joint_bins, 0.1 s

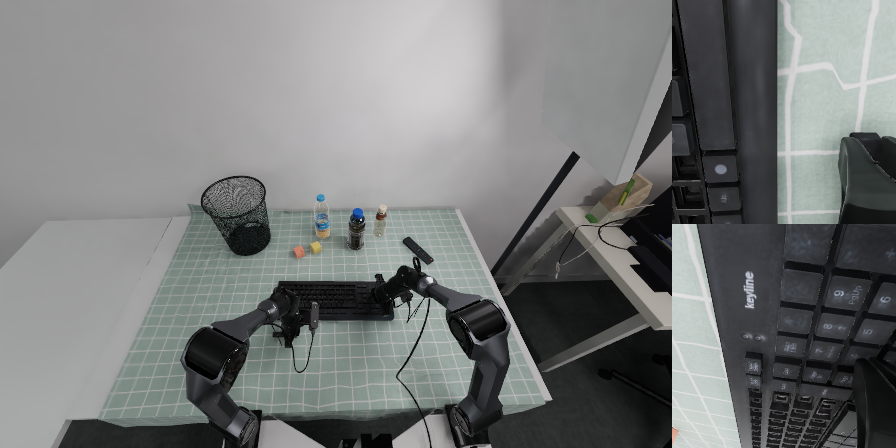R joints 19 107 -64 37 39 77, 343 -87 38, 12 41 -90, -98 -7 -17, 0. L joints -26 97 -50 1 48 65, 246 181 22, -2 1 -100, -100 4 2, 13. Camera -85 46 918, 67 -1 -74, -3 -100 0

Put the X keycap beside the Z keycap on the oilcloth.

128 128 128 128 128 128 0 129 126 127 126 131 130 66
